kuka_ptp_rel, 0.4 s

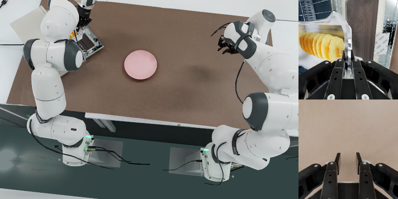R joints -28 -3 27 -127 19 129 11, 546 -368 140, 10 24 -97, -38 -89 -26, 30. L joints -7 32 -1 -78 23 88 -50, 614 483 110, -36 40 -84, 56 -63 -54, 11. Camera -145 -10 1166, 32 2 -95, 10 -99 1

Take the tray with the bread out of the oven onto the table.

R: GRIP(29.9)
L: PTP_REL {A1 -0.04, A2 -0.14, A3 -0.02, A4 0.85, A5 0.09, A6 -1.06, A7 0.34}
L: GRIP(10.8)
